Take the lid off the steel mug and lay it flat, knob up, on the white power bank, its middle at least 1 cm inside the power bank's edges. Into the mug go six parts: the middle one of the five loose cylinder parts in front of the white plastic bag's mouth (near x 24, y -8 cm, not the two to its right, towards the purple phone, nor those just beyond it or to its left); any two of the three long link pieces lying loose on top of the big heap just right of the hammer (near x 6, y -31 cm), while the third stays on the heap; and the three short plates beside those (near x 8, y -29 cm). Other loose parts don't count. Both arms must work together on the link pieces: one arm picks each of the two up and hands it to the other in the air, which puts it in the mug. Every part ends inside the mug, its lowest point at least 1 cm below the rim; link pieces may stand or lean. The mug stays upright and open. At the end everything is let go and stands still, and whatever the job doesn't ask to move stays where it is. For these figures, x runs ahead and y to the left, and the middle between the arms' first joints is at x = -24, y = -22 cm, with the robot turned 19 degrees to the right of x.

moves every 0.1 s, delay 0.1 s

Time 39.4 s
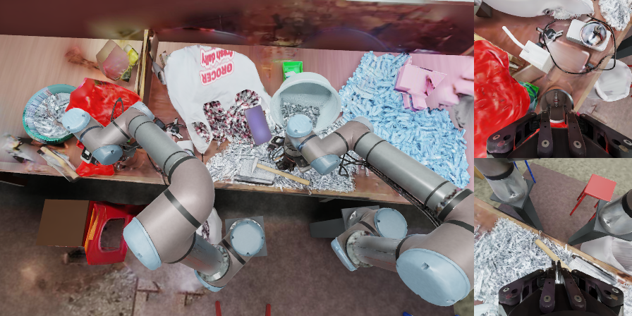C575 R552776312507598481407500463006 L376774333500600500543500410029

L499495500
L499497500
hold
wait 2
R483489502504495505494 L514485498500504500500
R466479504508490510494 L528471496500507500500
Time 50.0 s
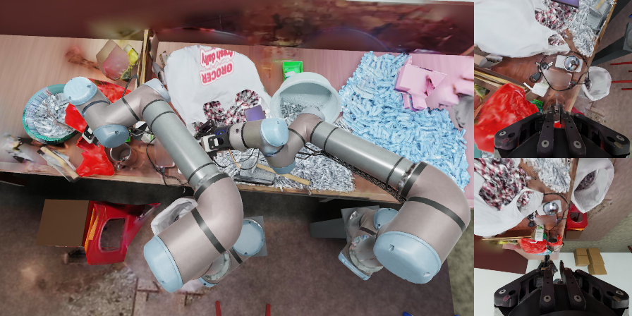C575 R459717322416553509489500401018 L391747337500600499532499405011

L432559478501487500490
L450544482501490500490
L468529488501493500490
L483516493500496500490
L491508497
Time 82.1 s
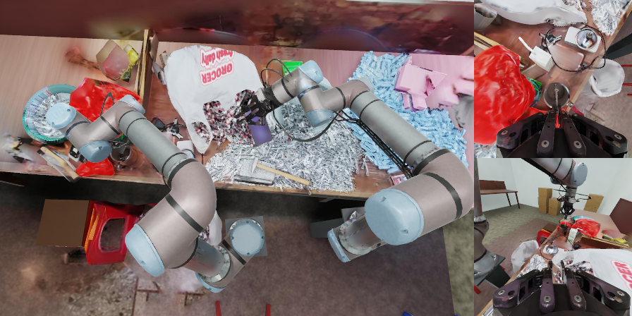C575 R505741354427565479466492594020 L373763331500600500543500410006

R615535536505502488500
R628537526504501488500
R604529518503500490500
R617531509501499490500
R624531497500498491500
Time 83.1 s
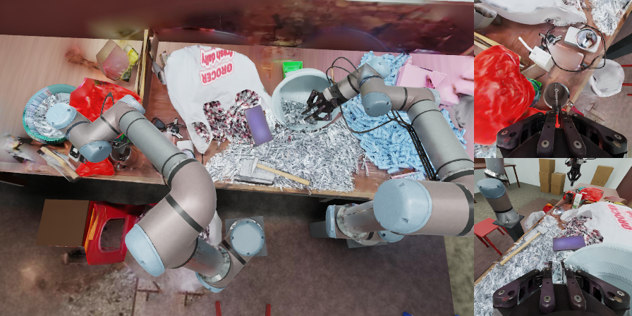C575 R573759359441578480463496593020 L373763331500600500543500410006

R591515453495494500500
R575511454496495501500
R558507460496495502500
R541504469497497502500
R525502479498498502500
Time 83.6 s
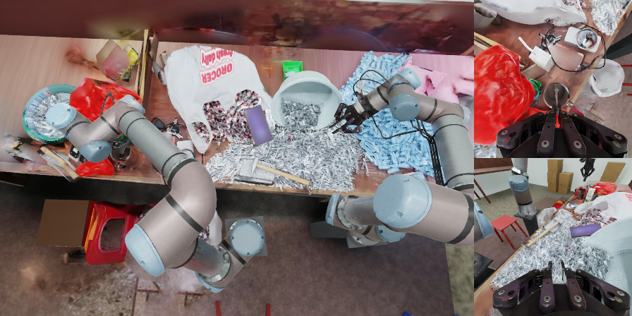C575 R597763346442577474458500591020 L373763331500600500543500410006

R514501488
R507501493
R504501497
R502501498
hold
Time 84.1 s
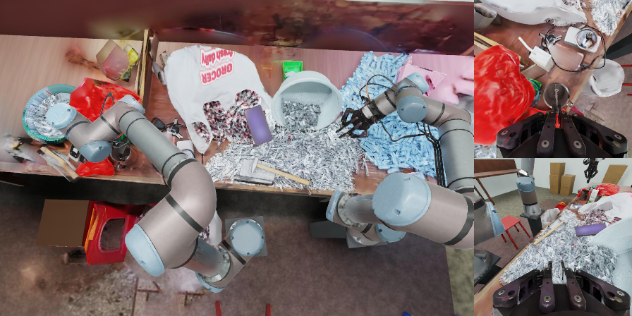C575 R600763343442576472457500590020 L373763331500600500543500410006

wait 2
L500506500
L500512500
L500518500
L500523500
L500525500
L500525500
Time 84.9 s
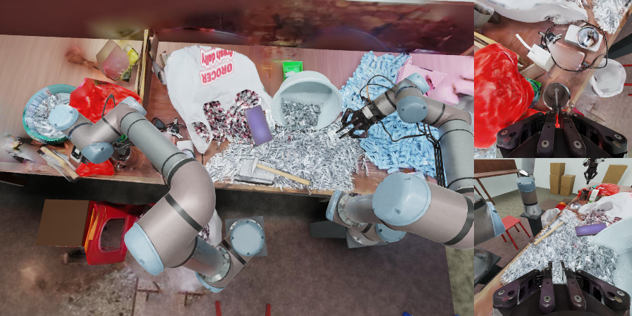C575 R600763343442576472457500590020 L373767331500600500543500410006

L500524500
L500524500
L500524500
L500525500
L500525500
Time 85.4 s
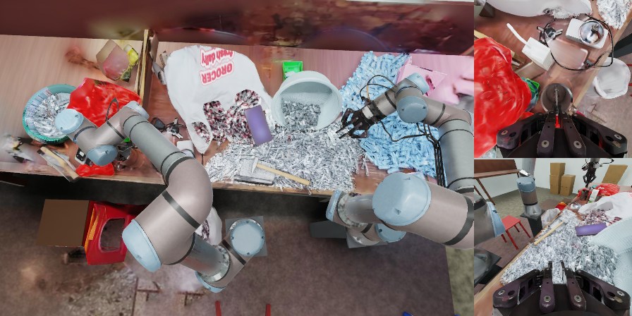C575 R600763343442576472457500590020 L373774331500600500543500410006

L500526500
L500526500
L500524500
L500520500
L500516500
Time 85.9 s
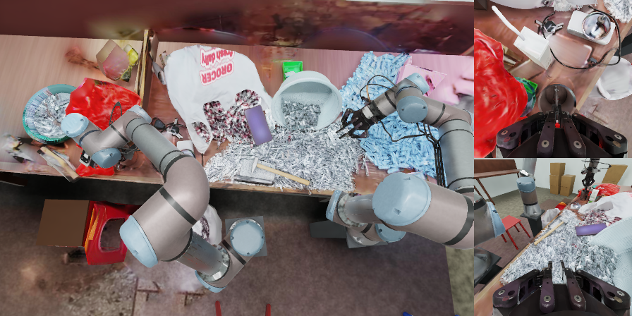C575 R600763343442576472457500590020 L373782331500600500543500410006

L500511500500500500521
L500508500500500500521
L500505500500500500521
L500503500500500500521
L500502500500500500511
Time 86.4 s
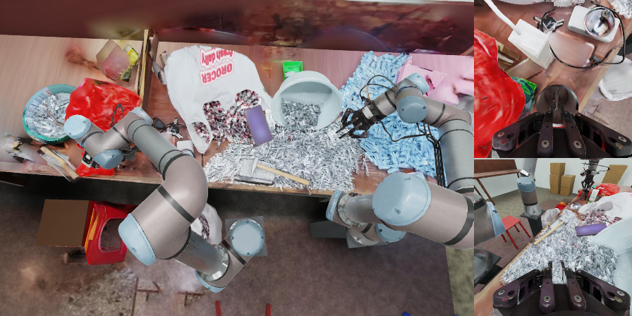C575 R600763343442576472457500590020 L373784331500600500543500410027

hold
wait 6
L501479500
L502458500
L516444497500505500500
L530436495500509500500
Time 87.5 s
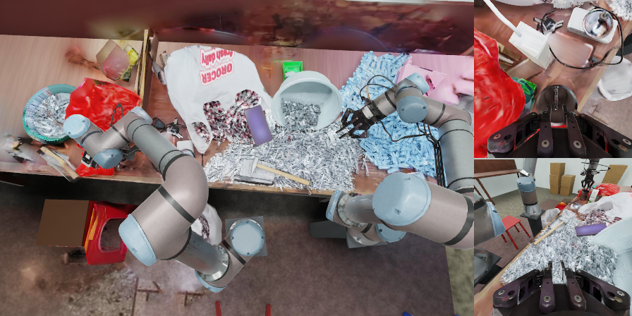C575 R600763343442576472457500590020 L374781331501600500543500410026

L546439491500514500500
L558444489500518500500
L566449487500520500500
L570451486500521500500
L572453485500522501500
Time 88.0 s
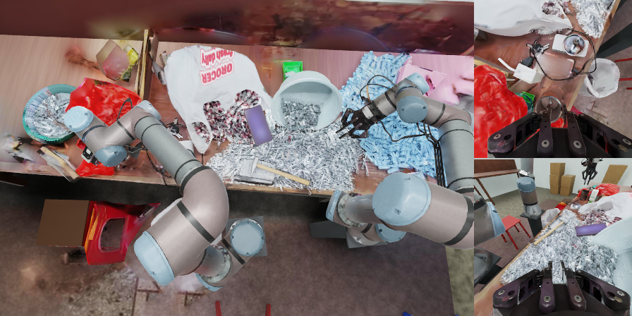C575 R600763343442576472457500590020 L389762328501600500527500404026

L572454485500522501500
L573454484500522501488
L573455484500522500488
L555465488500517500488
L538476491500512500490
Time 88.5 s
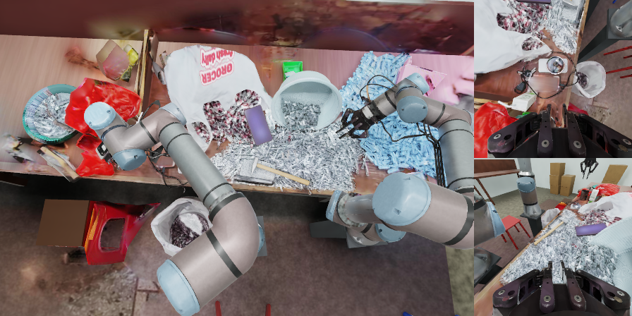C575 R600763343442576472457500590020 L409750325500600500507500400022

L521486494500507500500
L511493497500503500500
L505496498
L503498499
L501498499
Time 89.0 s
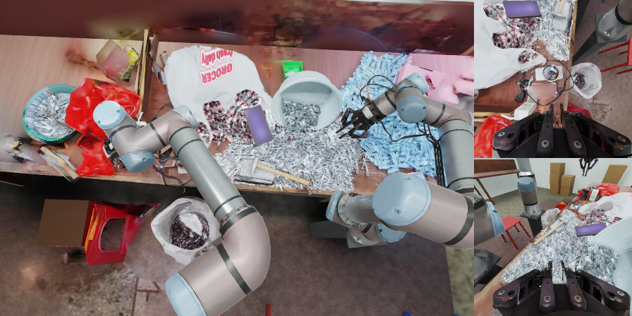C575 R600763343442576472457500590020 L416746323500600500499500400014

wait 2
L503500503500501500500
L512504511500504500500
L526510525500509499500
L544518539499515499500
L564527553499522498500
L586535563498527498500
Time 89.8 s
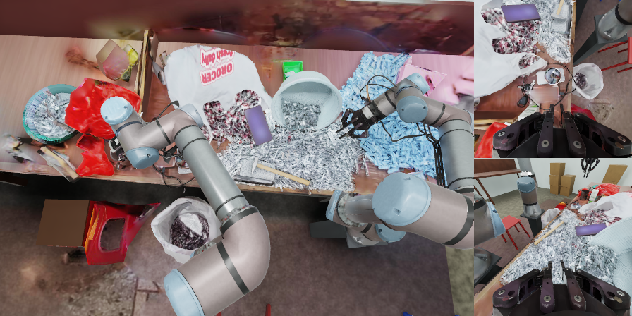C575 R600763343442576472457500590020 L423748329501600499491499400014

L607542568498533498500
L588534553498526498500
L602537550497530498500
L617541545497533498500
L596533534497527499500
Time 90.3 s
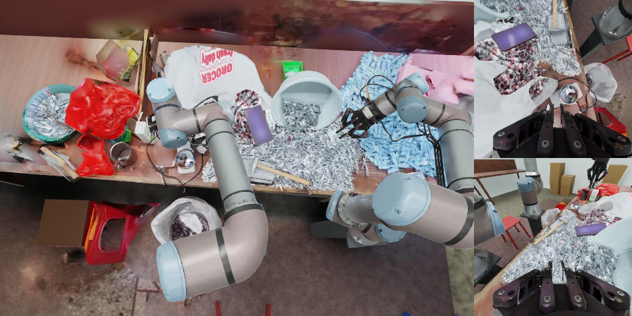C575 R600763343442576472457500590020 L452759347502600496461497408014

L614538529497531499500
L627542520497534499500
L604534513497528499500
L617538505497532499500
L625541493496535499500
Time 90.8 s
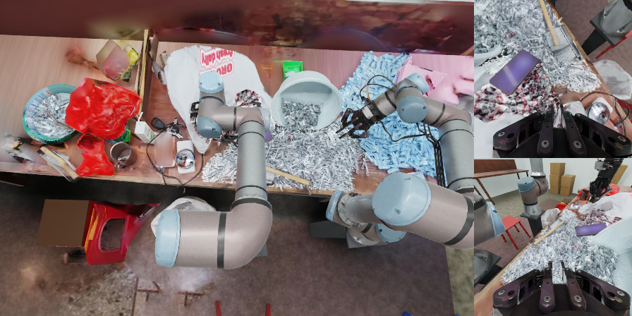C575 R600763343442576472457500590020 L486771355501600492434495425014

L600533492497528499500
L608536481496531500500
L610537471496532500500
L614538461496535500500
L611538453496535501500
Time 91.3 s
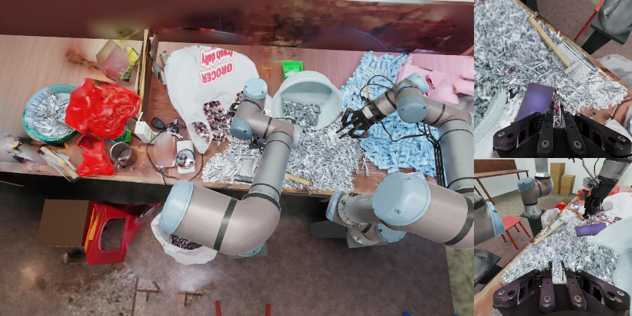C575 R600763343442576472457500590020 L516781351499599489415493448014

L600536449497533501500
L584531450497529501500
L566525456498524501500
L547518466498518500500
L529512478499512500500
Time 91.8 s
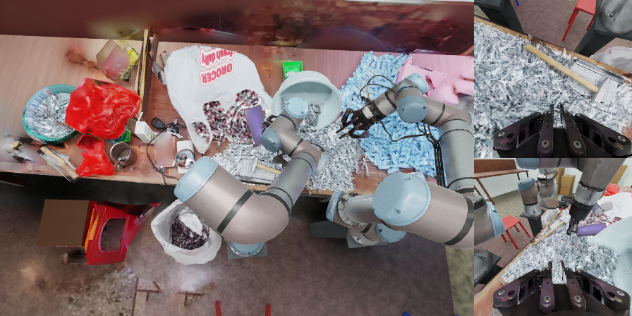C575 R600763343442576472457500590020 L545791337494599487403491478014

L516507487499507500500
L508504493500504500500
L504502497
L502501498
hold
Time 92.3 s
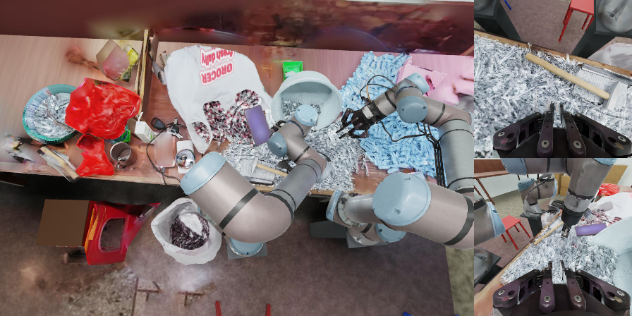C575 R600763343442576472457500590020 L550793333493599487401491486014

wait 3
L500502500
L499504500
L499506500
L499507499
L499508499
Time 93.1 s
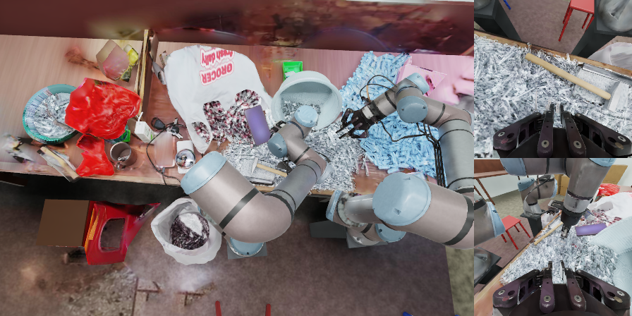C575 R600763343442576472457500590020 L550794332493599487401491487014

L499508499
L499507499
L499506499499501501500
L499506499
L499505499
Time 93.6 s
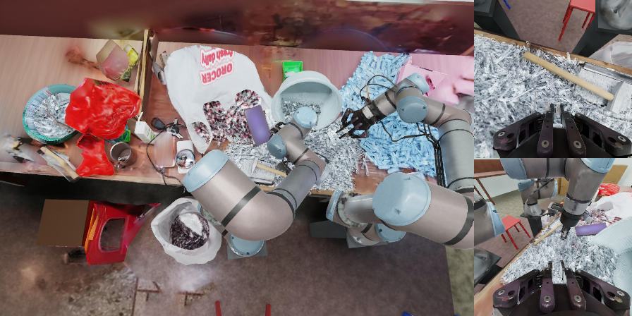C575 R600763343442576472457500590020 L550796332493599487401491487014

L499505499
L499505499
L499505499
L499505499
L499505499
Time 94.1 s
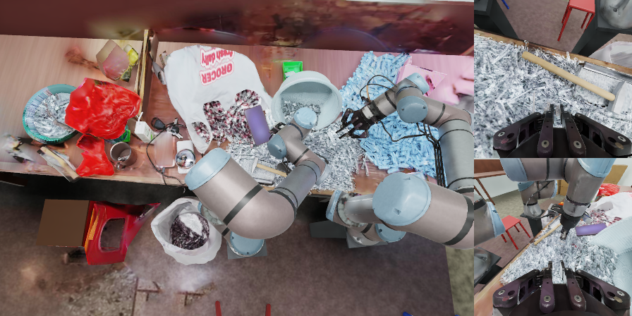C575 R600763343442576472457500590020 L550797332492599487401490487014

L499505499
L499505499
L499505499
L500504499
L500503499
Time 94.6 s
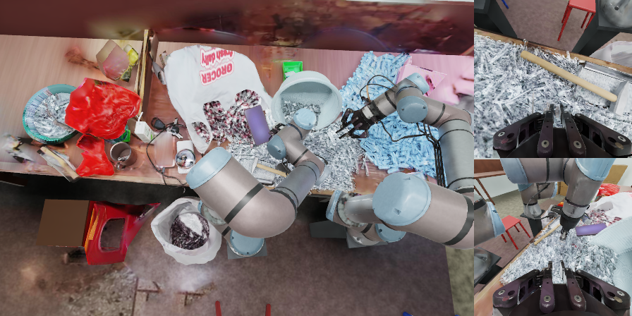C575 R600763343442576472457500590020 L550798332492599487401490487014

L500502500
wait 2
L500501500500501502500
L500502500500501504500
L500501500500501504500
L499501500500501504500
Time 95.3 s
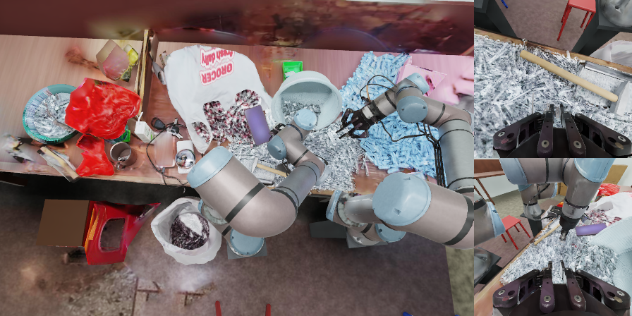C575 R600763343442576472457500590020 L550799331490599487401489488014

hold
hold
hold
hold
hold
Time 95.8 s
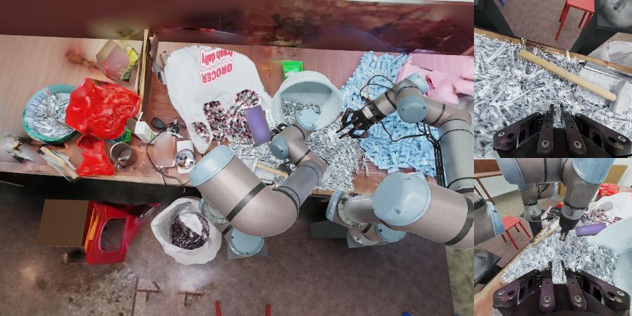C575 R600763343442576472457500590020 L550799331488598487402487489014

hold
L499501500499499500489
L499501500499499500489
L499501500499500500489
hold
L499502500
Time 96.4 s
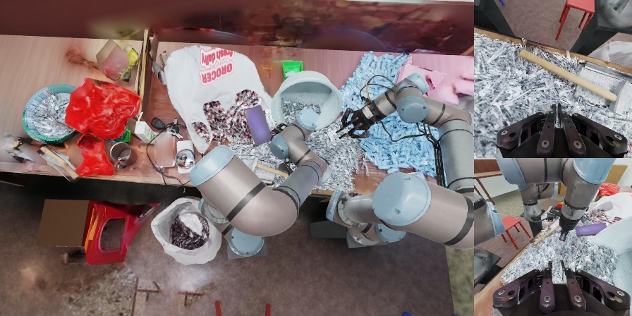C575 R600763343442576472457500590020 L550799332489598487401487489006

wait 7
L499501499
L499500500
hold
L500500500
hold
L500499500
L501498499
L500499499
L501499500
L501499500
hold
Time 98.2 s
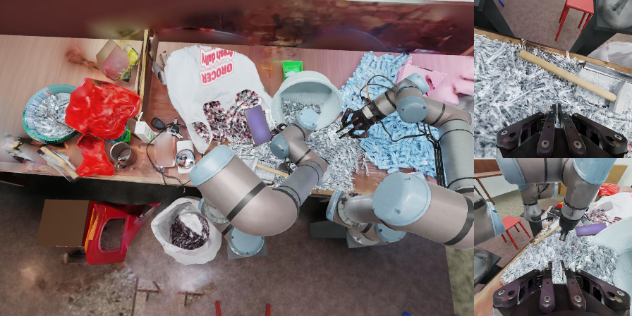C575 R600763343442576472457500590020 L550799331488598486402487489006

hold
L500477500
L499454500
L483445496
L468443491
L453447487
L443450484
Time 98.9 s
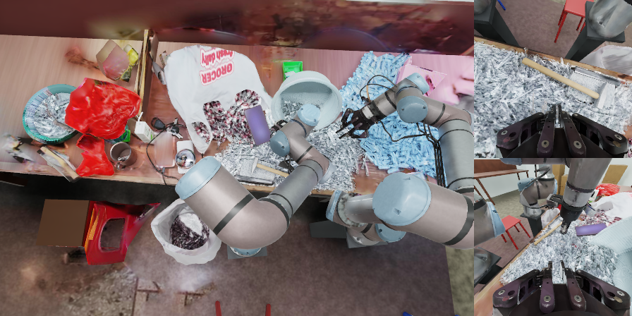C575 R600763343442576472457500590020 L546785330488598486402487489006

L454464487
L466477490
L480487494
L489494496
L494498498
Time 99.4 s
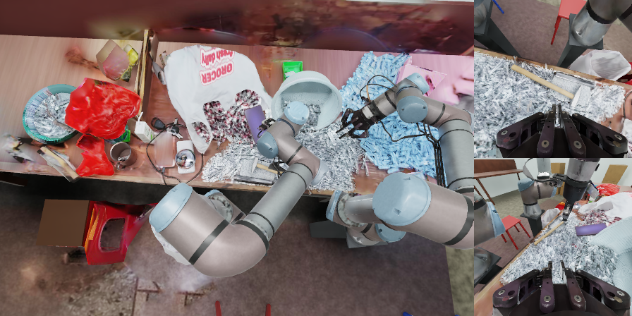C575 R600763343442576472457500590020 L535776327488598486401487489006

L497499499
L498500499
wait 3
L497500502500499500500
L492498509501495500500
L483496519501489500500
L472492532502482499500
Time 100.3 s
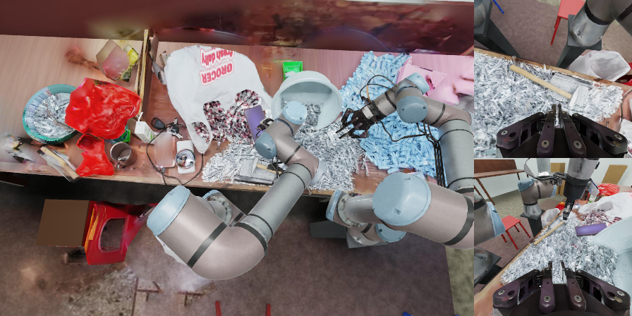C575 R600763343442576472457500590020 L533776328489598486402487487006

L458489545503474499500
L442486556504467499500
L423484565504460499500
L403482569505454499500
L382482569505449500500
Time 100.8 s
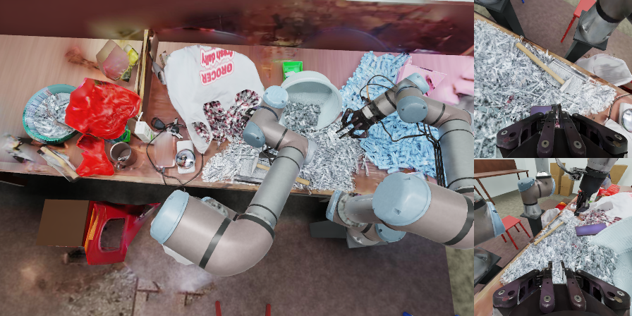C575 R600763343442576472457500590020 L517772343494599487411489456006

L403486552504460500500
L387486546504458500500
L370487539504455501500
L393490528504464500500
L372489521504459501500
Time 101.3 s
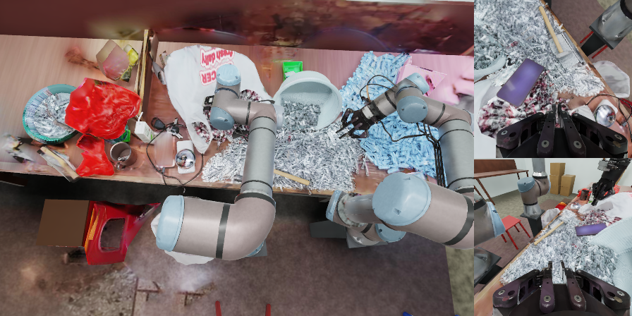C575 R600763343442576472457500590020 L483767359499599490440491420006

L354490510504455501500
L380492505503464501500
L362492493504460501500
L398495491503471501500
L380495479503466501500
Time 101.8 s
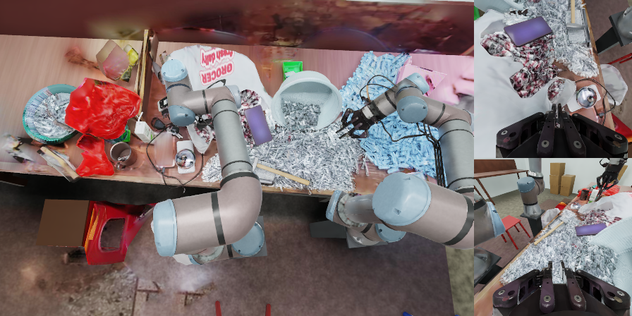C575 R600763343442576472457500590020 L445765361502600494477494403006

L366495466503462502500
L390496470503469501500
L380497458503466502500
L380497448503466502500
L406498456502473501500
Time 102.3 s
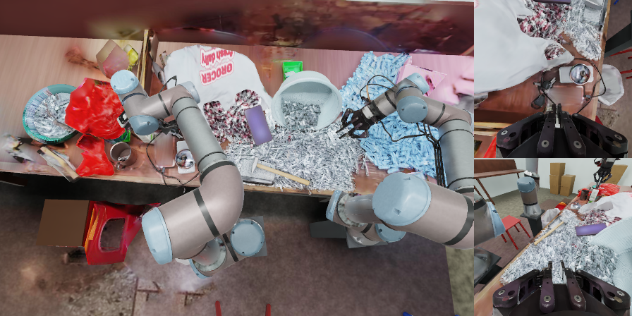C575 R600763343442576472457500590020 L409763352502600497511497401006

L406499450502473501500
L415499448502475501500
L423500450502477501500
L440500458501482501500
L459500471501488501500
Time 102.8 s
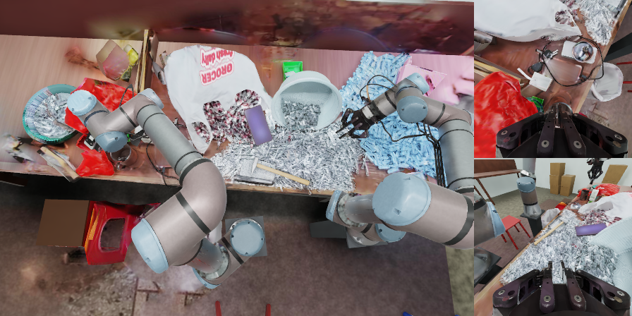C575 R600763343442576472457500590020 L383763337501600500537499407006

L476500483500493501500
L487501491500496500500
L493501496
L496501498
L498501499
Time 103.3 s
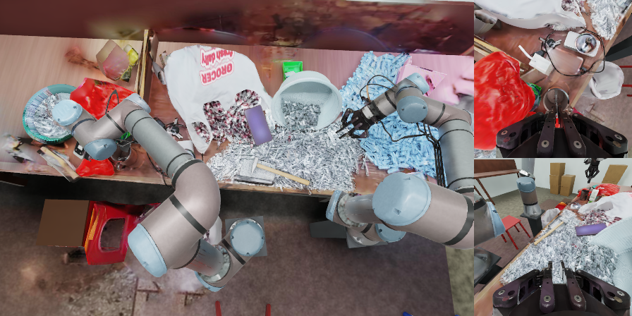C575 R600763343442576472457500590020 L377763333500600500543500410006

hold
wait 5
L500506500
L500512500
L500518501
L501522500
